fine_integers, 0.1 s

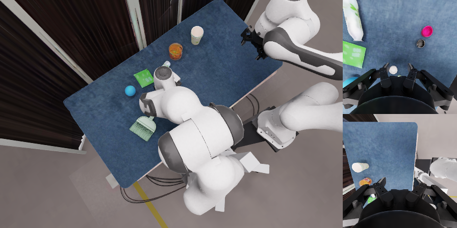R 336 -251 316, 1 0 -100, -100 -2 -1, 85. L 460 146 53, 0 1 -100, -98 -20 -1, 56. Camera 157 336 1144, 18 -15 -97, -60 -80 1
33649,-25092,31576,-22425,21909,-188,8492,45964,14559,5294,-24277,19829,0,5638

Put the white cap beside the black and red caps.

33650,-25093,31576,-22424,21909,-188,8491,46657,15974,5081,-24515,19689,7,5630
